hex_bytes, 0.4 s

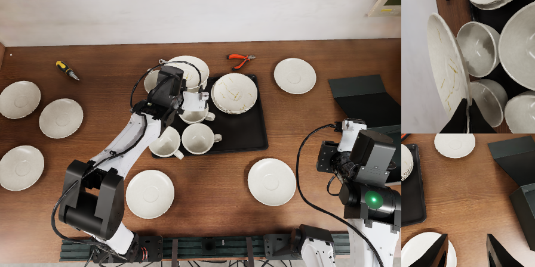R 325 679 216, 14 74 65, 99 -4 -16, 36. L -75 758 434, 15 69 71, -11 72 -68, 3. Camera 920, -1 94 35, 100 1 0

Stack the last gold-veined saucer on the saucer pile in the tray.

8008008008008008009F9DDD8A280B7777F27BFFFF
